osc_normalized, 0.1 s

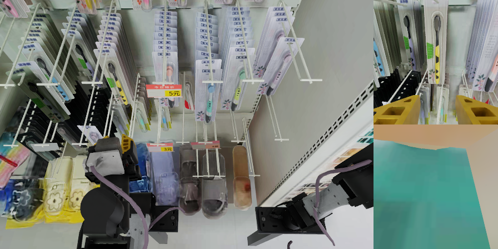R 270 -508 789, 83 -1 -56, -3 -100 -2, 94. L 103 252 848, 99 14 -2, 14 -99 1, 30. Camera -151 80 1371, 49 2 -87, 1 -100 -2

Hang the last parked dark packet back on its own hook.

[0.000, 0.000, 0.000, 0.000, 0.000, 0.000, -1.00, -0.003, 0.034, -0.005, 0.006, 0.000, 0.104, 0.34]
